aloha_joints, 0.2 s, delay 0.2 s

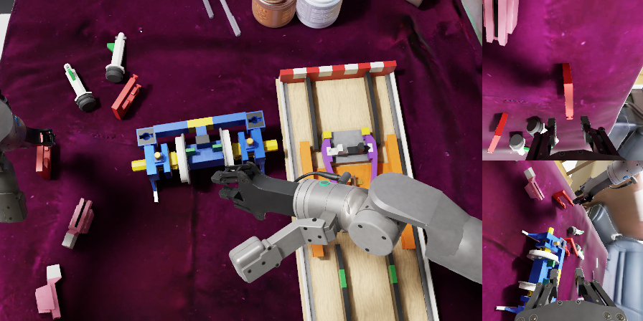R joints 73 51 -94 -116 2 5 21, 382 52 223, 27 80 -54, 51 36 78, 23. L joints -94 61 120 -84 48 -41 -34, 481 386 85, 25 3 -97, -12 99 0, 34. Camera 126 13 1113, 32 2 -95, 6 -100 0
[-1.642, 1.069, 2.087, -1.468, 0.840, -0.720, -0.596, 0.47, 1.281, 0.893, -1.639, -2.017, 0.036, 0.093, 0.364, 0.32]

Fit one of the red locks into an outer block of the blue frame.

[-1.606, 1.052, 2.097, -1.433, 0.874, -0.689, -0.549, 0.37, 1.282, 0.893, -1.637, -2.016, 0.036, 0.093, 0.364, 0.33]
